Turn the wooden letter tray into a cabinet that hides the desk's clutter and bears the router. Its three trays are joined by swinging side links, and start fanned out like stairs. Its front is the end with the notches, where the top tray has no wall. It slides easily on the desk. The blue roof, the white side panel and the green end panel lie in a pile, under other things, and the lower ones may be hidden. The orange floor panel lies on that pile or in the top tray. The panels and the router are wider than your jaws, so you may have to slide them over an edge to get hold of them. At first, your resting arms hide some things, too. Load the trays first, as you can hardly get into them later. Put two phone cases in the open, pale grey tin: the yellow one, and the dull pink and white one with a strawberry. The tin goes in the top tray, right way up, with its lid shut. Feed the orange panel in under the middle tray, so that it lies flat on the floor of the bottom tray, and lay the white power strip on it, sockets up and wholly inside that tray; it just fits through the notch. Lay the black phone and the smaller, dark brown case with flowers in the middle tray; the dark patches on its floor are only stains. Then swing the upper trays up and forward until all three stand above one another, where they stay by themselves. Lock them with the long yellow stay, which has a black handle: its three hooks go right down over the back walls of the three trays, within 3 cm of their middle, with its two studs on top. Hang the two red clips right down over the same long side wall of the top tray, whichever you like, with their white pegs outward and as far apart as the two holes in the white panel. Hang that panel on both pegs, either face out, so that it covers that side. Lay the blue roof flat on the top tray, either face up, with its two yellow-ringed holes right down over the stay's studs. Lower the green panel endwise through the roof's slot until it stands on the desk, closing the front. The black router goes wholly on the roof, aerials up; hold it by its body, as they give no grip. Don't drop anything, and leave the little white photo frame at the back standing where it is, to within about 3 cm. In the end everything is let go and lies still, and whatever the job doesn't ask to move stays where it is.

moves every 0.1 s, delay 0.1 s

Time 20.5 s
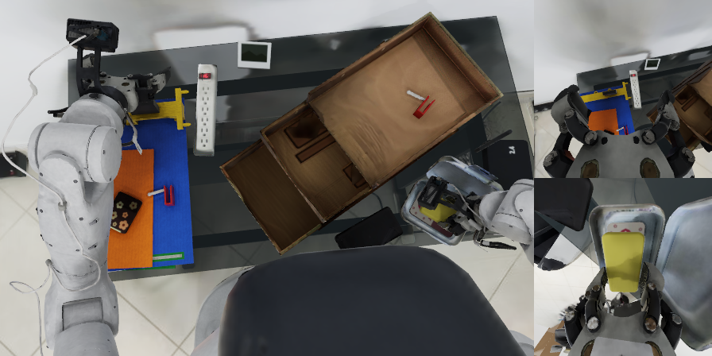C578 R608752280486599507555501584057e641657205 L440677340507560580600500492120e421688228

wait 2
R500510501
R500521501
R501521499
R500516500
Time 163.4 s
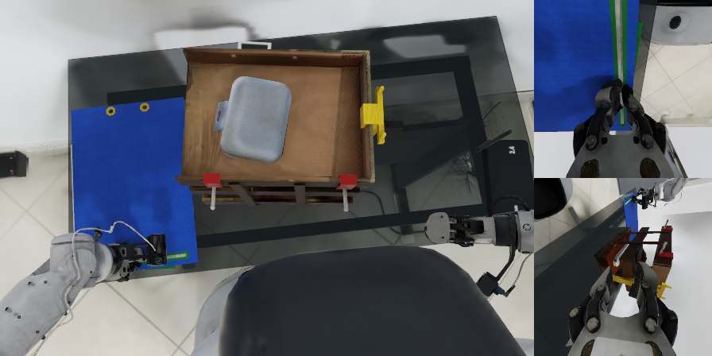C578 R578710265409541505460410515039e641618222 L422764251517599502513500401000e384654190

L501502501
L501503500
L501504500
L500504500
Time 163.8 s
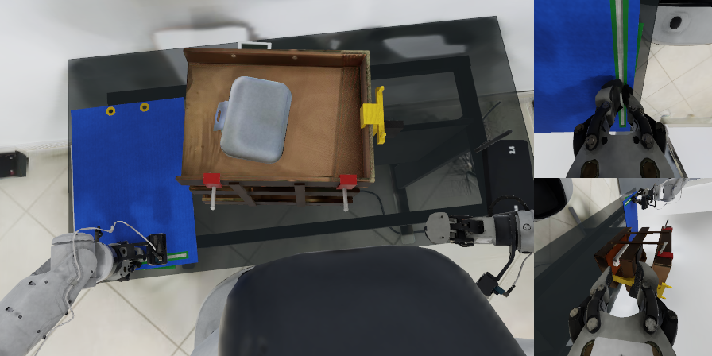C578 R578710265409541505460410515039e641618222 L422765251517599502513500401000e384654191

L501503500e499497505
L501503500e498496506
L500500500
hold
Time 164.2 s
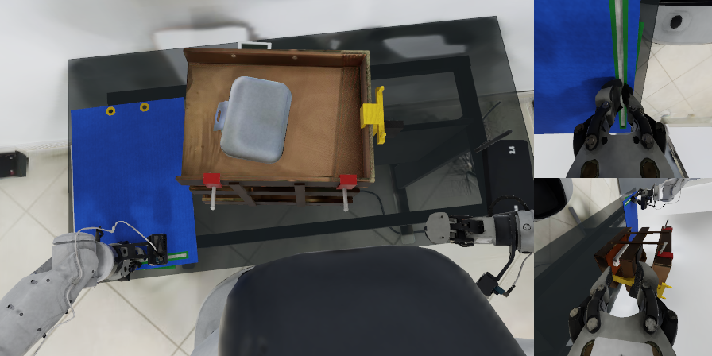C578 R578710265409541505460410515039e641618222 L422766251517599502513500401000e384654192

L500500499
L500499499
hold
L501500498
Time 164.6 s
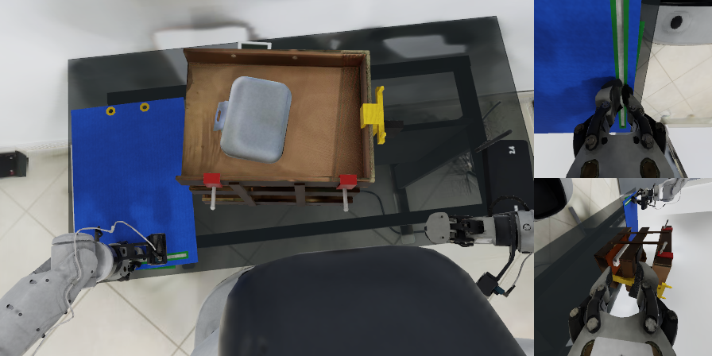C578 R578710265409541505460410515039e641618222 L421765251517599502513500401000e384653192

L503502497500501501500
L503502493
L503501490
L502501485
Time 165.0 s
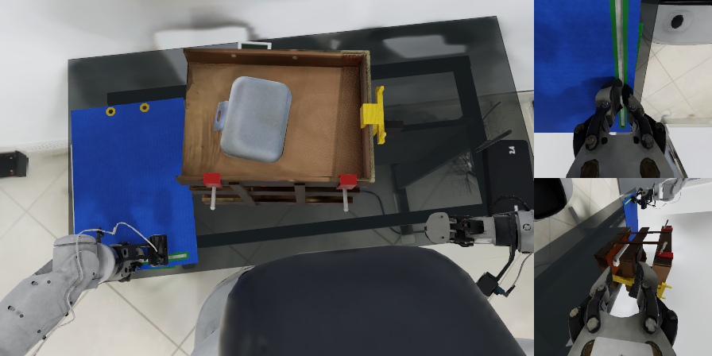C578 R578710265409541505460410515039e641618222 L422766251516599503513501401000e384653192

L502501482
L503501475
L503501470
L503502467
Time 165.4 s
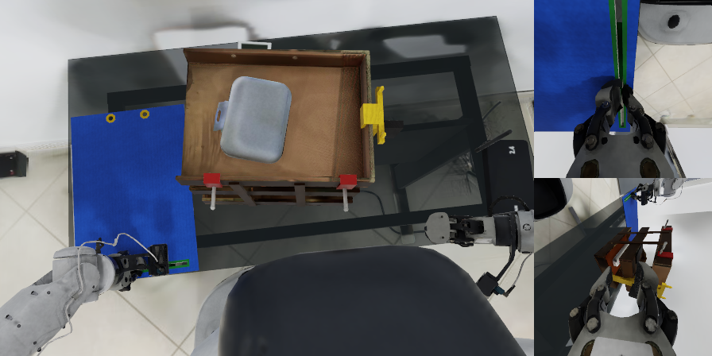C578 R578710265409541505460410515039e641618222 L423765245516599504513501401000e382648190

L504502468
L504501470
L503501472
L503501473
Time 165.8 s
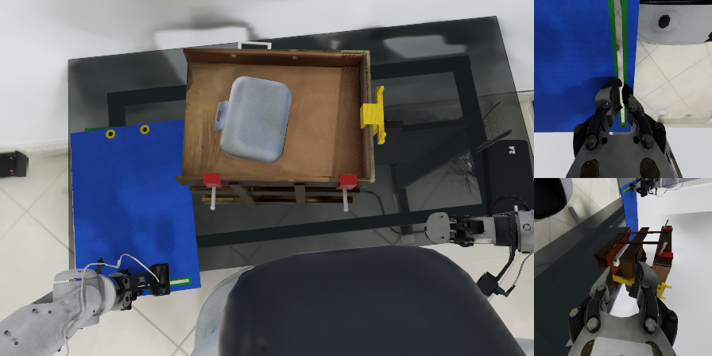C578 R578710265409541505460410515039e641618222 L424766234516599503513501401000e381642189

L503501472
L504500473
L503500473
L503500482
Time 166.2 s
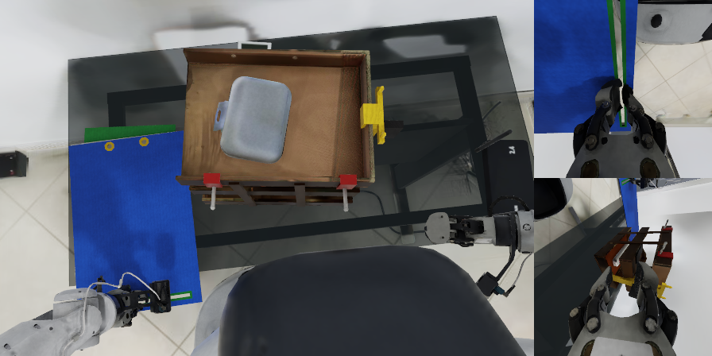C578 R578710265409541505460410515039e641618222 L424766226516599503513501401000e381637189

L502501490
L501500498
hold
hold
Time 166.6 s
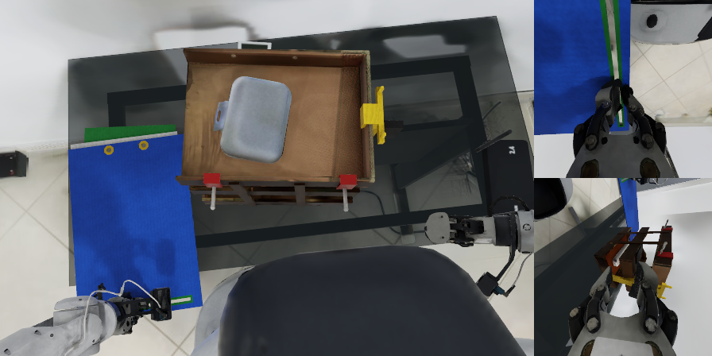C578 R578710265409541505460410515039e641618222 L425766222516599502512500401000e380635190

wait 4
L501490498501500500540
L502479498503499501540
L505481495514495506535
L508488491524492510515
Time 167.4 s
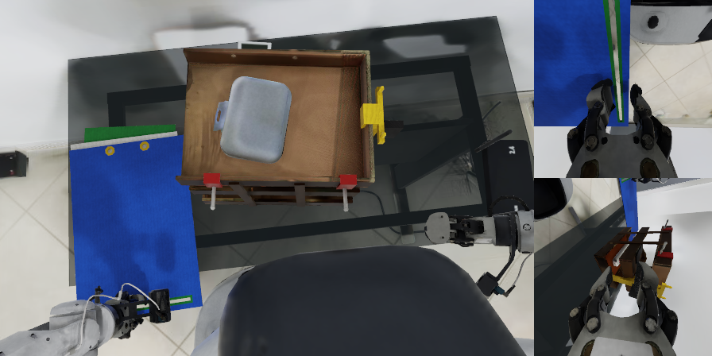C578 R578710265409541505460410515039e641618222 L425761224513599510514508401034e380632191

L514494479525491510500
L514497478525489510500
L514501478526488509500
L512504479527488510500
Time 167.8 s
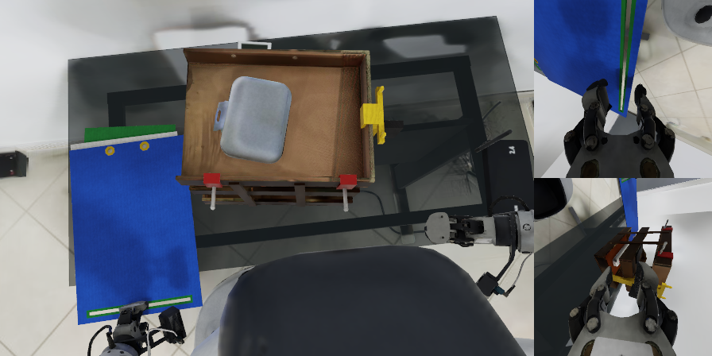C578 R578710265409541505460410515039e641618222 L428757223493587549521549416043e382638185

L507511482525489510500e533556440
L505516485523489509500e543550439
L497521488523488511500
L498524491524488512500
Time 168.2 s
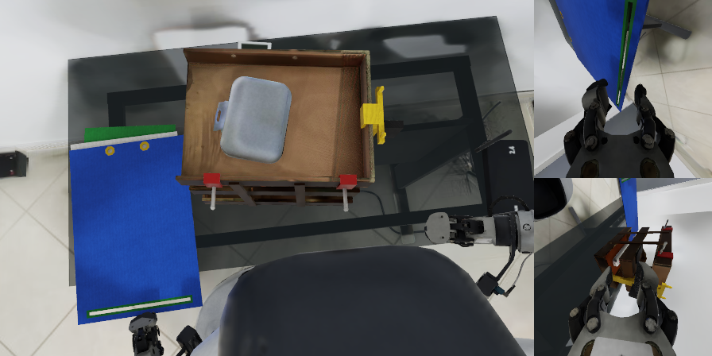C578 R578710265409541505460410515039e641618222 L431759219473560575522580444043e395659165

L497517494514493508500
L497509497503497503500e519508487
L496501502e505498493
L497501499
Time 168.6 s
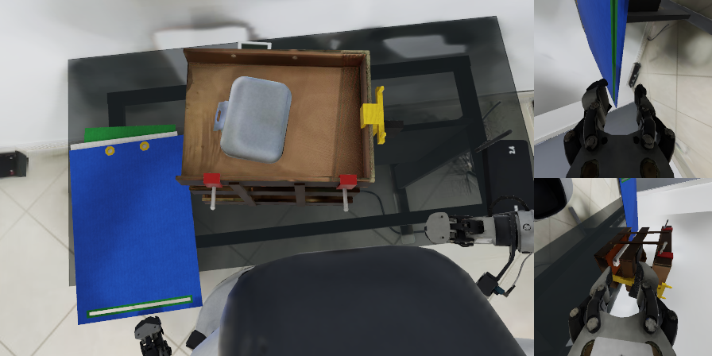C578 R578710265409541505460410515039e641618222 L430763218463544582518590460043e409670155

hold
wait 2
L495502508502500501500
L492502515505500502500
L490502520506500502500e509507497
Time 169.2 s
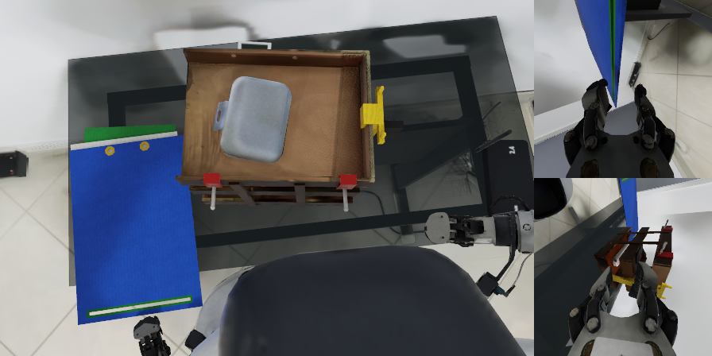C578 R578710265409541505460410515039e641618222 L429764219462543582518590461043e410671155

L491502521506500502500e511507496
L489502518505499503500
L490502519504500503500
L492501520504500502500
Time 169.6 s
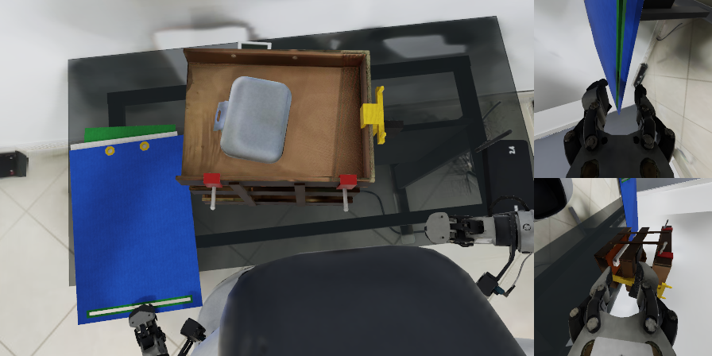C578 R578710265409541505460410515039e641618222 L425765226461535585514594468043e413673155

L492501519504500501500
L494501516e506505499
L494501514e506503497
L495500506
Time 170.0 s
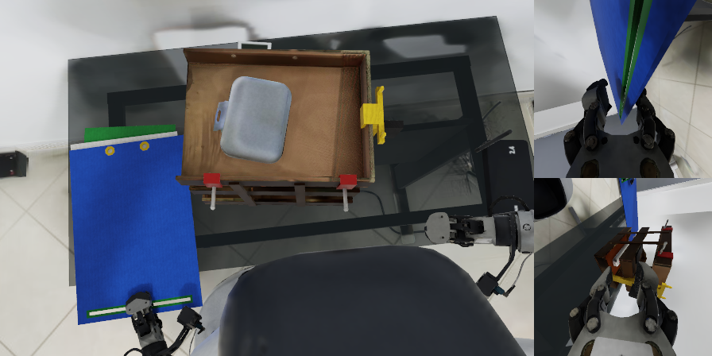C578 R578710265409541505460410515039e641618222 L422765234461531587513595472043e413676156

L498500502
hold
hold
L500500500500500500460
